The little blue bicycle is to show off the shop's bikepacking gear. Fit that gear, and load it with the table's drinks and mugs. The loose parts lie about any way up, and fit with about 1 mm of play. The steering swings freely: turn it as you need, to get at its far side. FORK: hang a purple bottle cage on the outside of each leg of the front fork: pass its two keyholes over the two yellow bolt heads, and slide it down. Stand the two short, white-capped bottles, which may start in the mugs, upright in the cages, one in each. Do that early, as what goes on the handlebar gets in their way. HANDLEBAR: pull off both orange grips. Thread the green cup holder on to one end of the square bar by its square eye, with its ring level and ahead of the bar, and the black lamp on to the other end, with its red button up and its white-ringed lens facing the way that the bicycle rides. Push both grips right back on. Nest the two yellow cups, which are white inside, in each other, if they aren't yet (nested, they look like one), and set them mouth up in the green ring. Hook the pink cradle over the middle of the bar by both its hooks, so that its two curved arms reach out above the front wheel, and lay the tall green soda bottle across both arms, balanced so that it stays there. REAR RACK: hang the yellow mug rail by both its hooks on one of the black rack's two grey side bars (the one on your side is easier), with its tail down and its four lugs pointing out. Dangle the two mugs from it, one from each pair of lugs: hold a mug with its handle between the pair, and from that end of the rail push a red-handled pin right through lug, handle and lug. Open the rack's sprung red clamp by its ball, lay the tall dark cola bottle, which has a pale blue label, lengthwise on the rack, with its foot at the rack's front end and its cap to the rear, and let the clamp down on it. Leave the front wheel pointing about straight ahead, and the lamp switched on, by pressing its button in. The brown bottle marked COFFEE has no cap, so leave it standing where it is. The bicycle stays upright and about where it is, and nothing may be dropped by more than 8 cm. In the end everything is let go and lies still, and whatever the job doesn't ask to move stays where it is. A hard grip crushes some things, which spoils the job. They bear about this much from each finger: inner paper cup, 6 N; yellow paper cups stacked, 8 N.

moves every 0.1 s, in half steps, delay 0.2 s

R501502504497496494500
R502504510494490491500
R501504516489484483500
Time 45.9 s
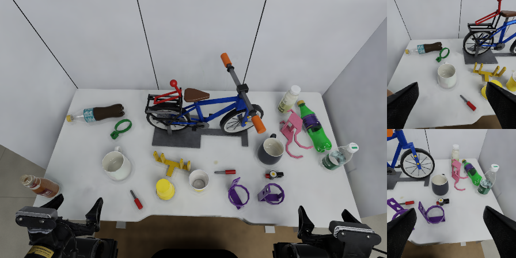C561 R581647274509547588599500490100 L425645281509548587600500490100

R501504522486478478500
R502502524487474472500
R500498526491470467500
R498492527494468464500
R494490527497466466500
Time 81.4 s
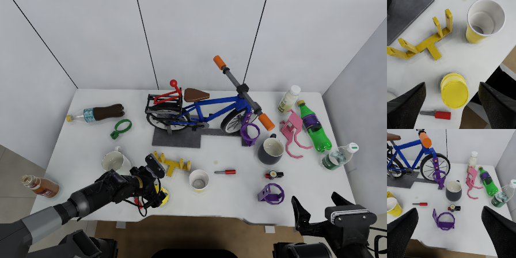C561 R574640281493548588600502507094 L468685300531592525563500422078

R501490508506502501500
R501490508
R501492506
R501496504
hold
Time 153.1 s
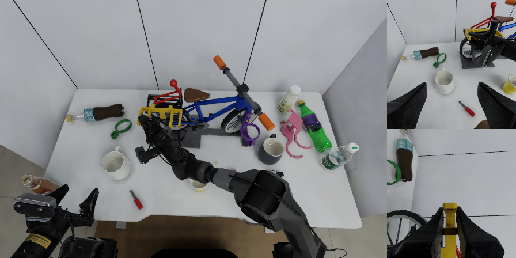C561 R455656348434503575502400506018 L427640286513547587599501485074

R500514500
R500512500
R500512500
R500512500
R500512500
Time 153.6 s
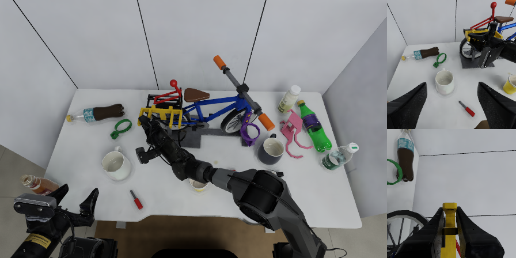C561 R455657348434503575502400506018 L427640286513547587599501485074

R500514500
R500516500502500498490
R500516500
R500514500504500499490
R502516500
R502516500
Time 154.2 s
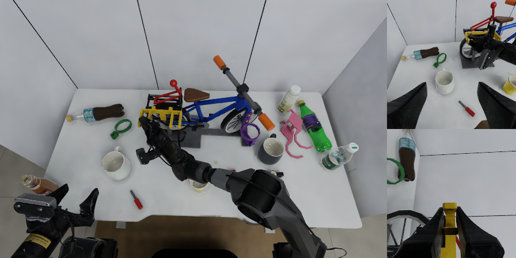C561 R455659348434502575502400505018 L427640286513547587599501485074

R502520498502500498490
R502522498
R502520498
R502514498
R502510498
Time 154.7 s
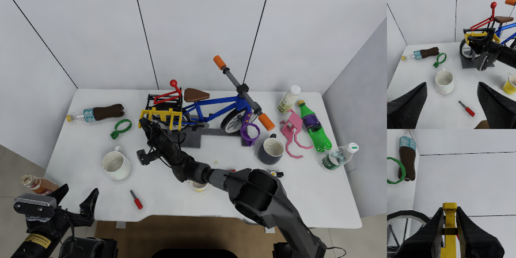C561 R455661348434501575502400503018 L427640286513547587599501485074

R502508498
R502508498
R502508498
R502508498
R500504500
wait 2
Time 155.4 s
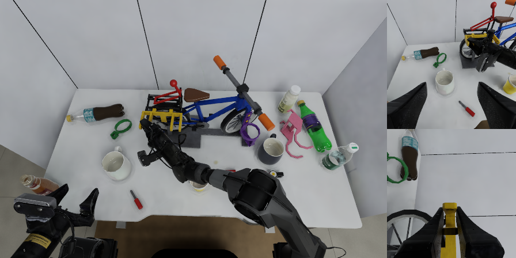C561 R455662348434502575501400503018 L427640286513547587599501485074

hold
R500500500500500500515
R500500500500500500515
R500500500500500500510
hold
hold
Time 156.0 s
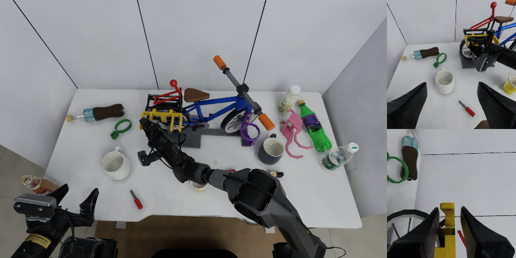C561 R455662348434502575501400503031 L427640286513547587599501485074

hold
R509500491
R517500481
R524500472
R524490470
R520484473
R512486476
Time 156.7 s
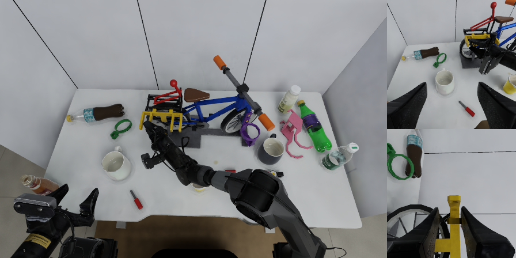C561 R459664346435503576500400504031 L427640286513547587599501485074

R511486478
R509486480
R509486480
R509488478
R509488478
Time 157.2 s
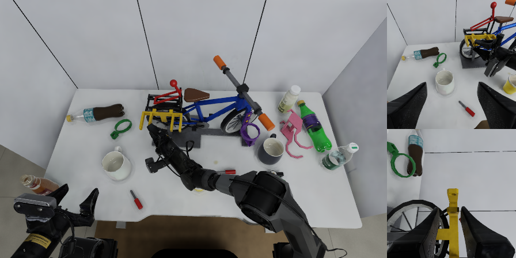C561 R462664343435503576500400504031 L427640286513547587599501485074

R507488483
R504488489
R501488494
R499488494
R499488494
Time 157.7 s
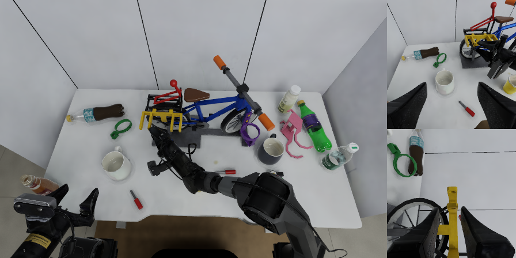C561 R464664340434503575500400503031 L427640286513547587599501485074

R499490494
R501496496
R502498498
R502500502
hold
